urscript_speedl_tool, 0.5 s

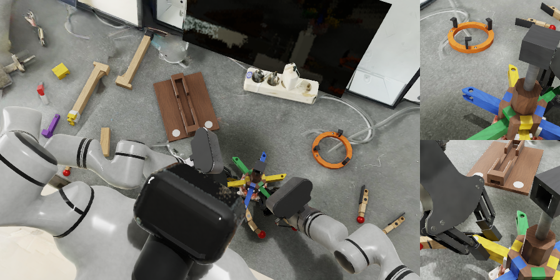R 139 960 243, -38 77 51, 79 -1 61, 12. L 57 940 264, 63 77 8, 13 0 -99, 22. Camera 1013, 0 93 38, 100 0 0

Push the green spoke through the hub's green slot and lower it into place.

speedl(in_tool([-0.001, 0.000, 0.000, 0.00, 0.00, 0.00]), a=5) # right
rq_move(255) # right
speedl(in_tool([-0.081, -0.038, -0.097, -0.08, 0.08, -0.36]), a=5) # left
rq_move(114) # left
